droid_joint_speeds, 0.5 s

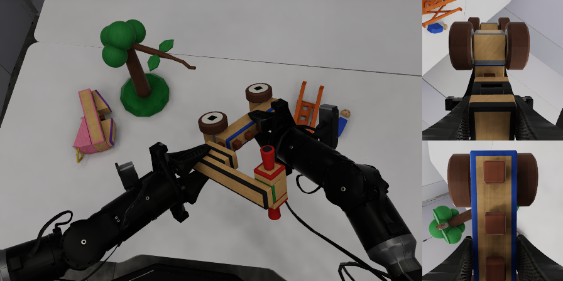R joints 24 85 -65 38 28 54, 366 -72 288, 58 57 -58, -55 -25 -80, 31. L joints -60 71 -47 -82 -18 -45, 269 15 330, 73 -62 -29, 54 27 79, 31. Camera 108 -23 870, 34 5 -94, 15 -99 0

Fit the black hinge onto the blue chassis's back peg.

[0.00, 0.00, 0.00, 0.00, 0.00, 0.00, 0.80, 0.01, 0.01, -0.01, 0.05, 0.03, -0.04, 0.81]
